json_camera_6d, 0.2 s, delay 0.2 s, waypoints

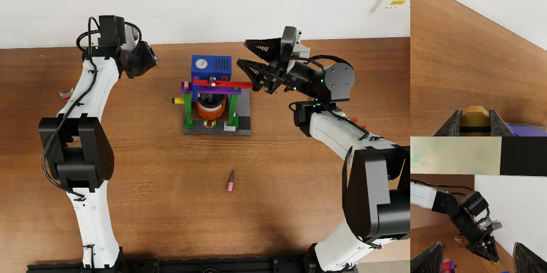R 89 -179 570, -92 -38 -6, 34 -87 35, 54. L -160 -235 819, 39 -24 89, 80 -39 -45, 24. Camera 787, 1 -37 -93
{"right": {"position": [0.089, -0.179, 0.570], "rotation": [0.188, -0.298, -0.936, 0.342, -0.874, 0.347], "gripper": 0.054}, "left": {"position": [-0.160, -0.235, 0.819], "rotation": [-0.452, -0.891, -0.041, 0.803, -0.386, -0.454], "gripper": 0.024}}

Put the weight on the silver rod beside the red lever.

{"right": {"position": [0.079, -0.188, 0.576], "rotation": [0.193, -0.317, -0.929, 0.357, -0.859, 0.368], "gripper": 0.054}, "left": {"position": [-0.111, -0.253, 0.747], "rotation": [-0.450, -0.893, -0.029, 0.695, -0.330, -0.639], "gripper": 0.000}}
